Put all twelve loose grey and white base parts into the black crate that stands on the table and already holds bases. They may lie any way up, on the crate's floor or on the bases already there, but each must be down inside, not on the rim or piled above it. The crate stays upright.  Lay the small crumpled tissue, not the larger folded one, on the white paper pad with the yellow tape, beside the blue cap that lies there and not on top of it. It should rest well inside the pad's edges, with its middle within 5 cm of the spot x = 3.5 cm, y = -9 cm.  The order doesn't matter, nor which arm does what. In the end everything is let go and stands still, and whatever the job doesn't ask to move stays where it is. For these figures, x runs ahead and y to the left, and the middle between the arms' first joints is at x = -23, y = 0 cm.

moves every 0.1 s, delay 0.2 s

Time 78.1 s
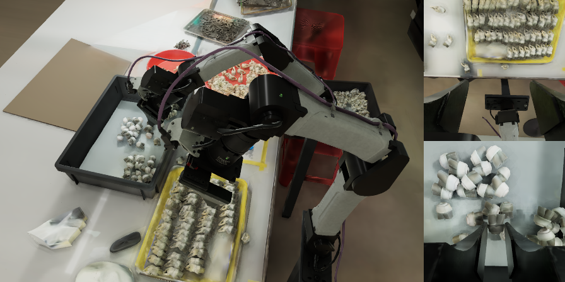C551 R447716450433572518527500596023 L496657341454589509519500598087

R501510499
R502510499
R502511499
R502509499
R500505499
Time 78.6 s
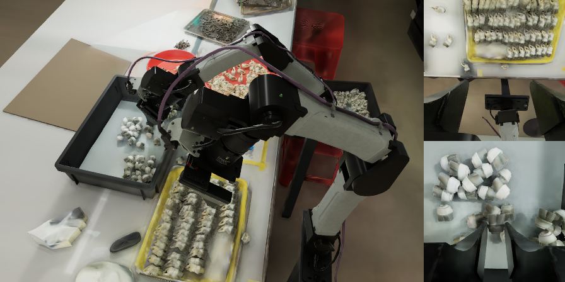C551 R447717450433572518527501596023 L496657341454589509519500598087

R499502499
hold
hold
hold
hold
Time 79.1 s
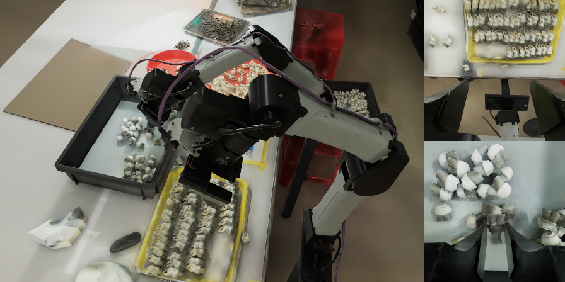C551 R447718450433572517526501597023 L496657341454589509519500598087

R501501500500500500514
R501501500500500500511
R501501500500500500508
hold
hold
hold
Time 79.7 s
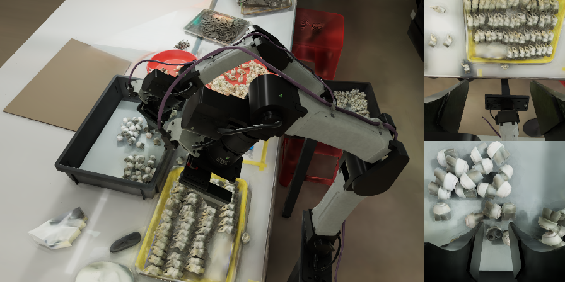C551 R447719450433572517526501597034 L496657341454589509519500598087

R502490500500500499500
R504482500
R516462491500497497515
R528443482500495495515
R539423463499487498509
R545404446498480504500
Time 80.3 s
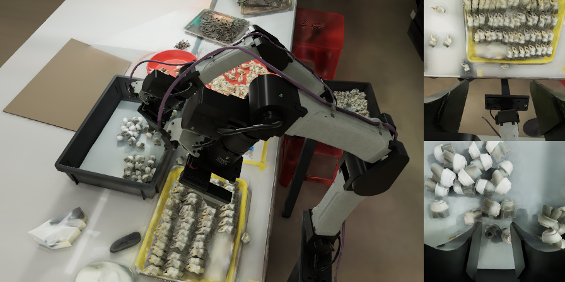C551 R451720450438576517526499597049 L496657341454589509519500598087

R551410430497474508500
R560434426497471507500
R557475435498474504500
R548502443498477504500
R527522465498484504500
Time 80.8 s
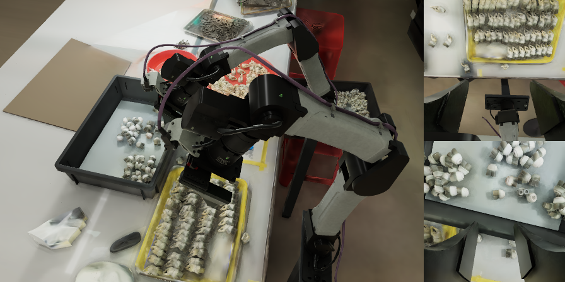C551 R471698426433574495494502600049 L496657341454589509519500598087

R510528482498489505500
R504522493498494504500
R505521498499498501500
R502511499
R500503498
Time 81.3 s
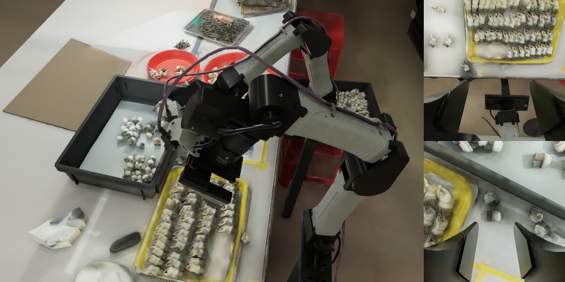C551 R480713421437577488483501598049 L496657341454589509519500598087

R498498497
R498496497
R499497498
R500497498
R500498498
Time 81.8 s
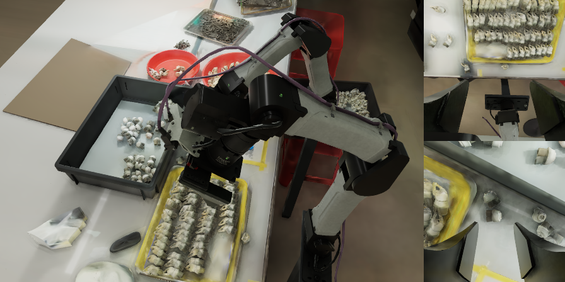C551 R480714421437576488483501598049 L496657341454589509519500598087

R500498498
R500498499
R500498499
R500498499
R500498499
R500498499
R500498499
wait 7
R495504498500500503500
R491509496499500504500
R491519496499500504500
R493529498
R497535500501500499500
R499534501502500497500
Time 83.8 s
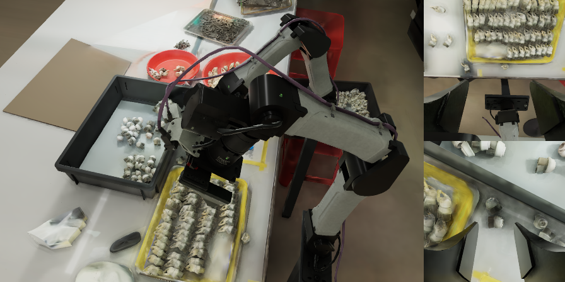C551 R477716420433573486482502598049 L496657341454589509519500598087

R501526501502500497500
R502521502
R502516502
R502514502
R502513501
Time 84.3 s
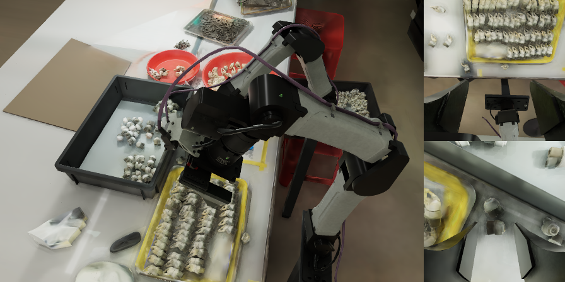C551 R477723420435575487482502598049 L496657341454589509519500598087

R502513502
R502513502
R503513502502500497500
R503512502501500497500
R503507502
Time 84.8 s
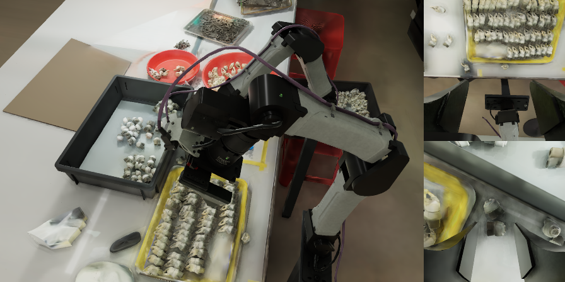C551 R477725420435575487482502598049 L496657341454589509519500598087

R502503501
hold
hold
hold
R500499500500500500464
R500499500500500500464
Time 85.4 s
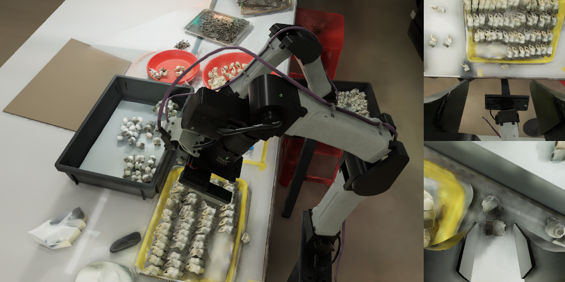C551 R478726420436576487482502598049 L496657341454589509519500598087

R500499500500500500479
R500499500500500500489
R500499500500500500489
R500500500501500500489
R505487502501501499490
R510475504502502497490
R515451508503508497490
R520427512504513498490
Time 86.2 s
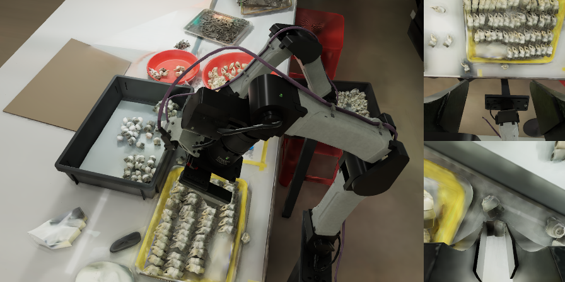C551 R479726421438578488483501599025 L496657341454589509519500598087

R499405510502517507490
R479395510501519514490
R456416516500520517490
R445442522501521515490
R435479527502523511490
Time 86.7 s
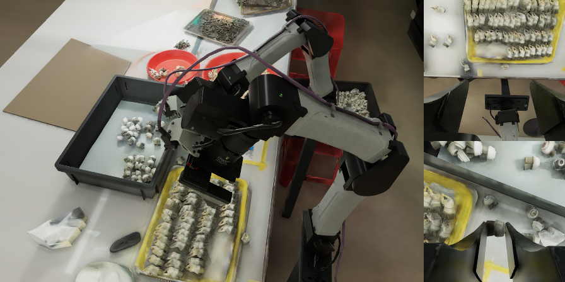C551 R475699420430571496496501600025 L496657341454589509519500598087

R425511533502525508490
R430537533502523506490
R437545529501520507490
R452536520500514508490
R459524512499510510490
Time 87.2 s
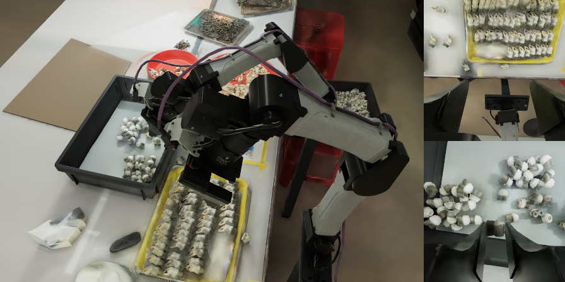C551 R448709428426565515519500598025 L496657341454589509519500598087

R473510509499507509490
R481503508500505508490
R486494508500505507490
R488491509500505506490
R490493510500505505490
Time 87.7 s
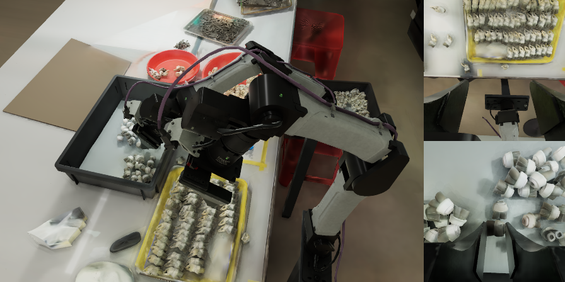C551 R443719428425564516521501598025 L496657341454589509519500598087

R491494510501505505490
R491494509501505504490
R492494509501505504490
R493495508500504503490
R494494506500503503490
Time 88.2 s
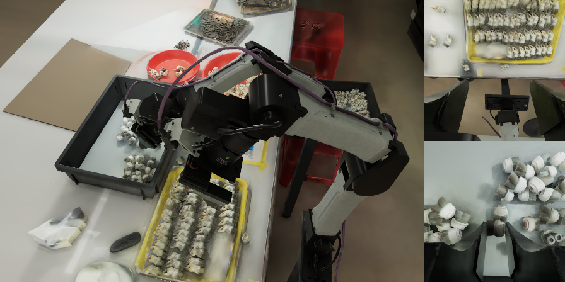C551 R442719429424563518523500597025 L496657341454589509519500598087

R495492503500502503490
R496493500
R498496498
R500499498
R501501498
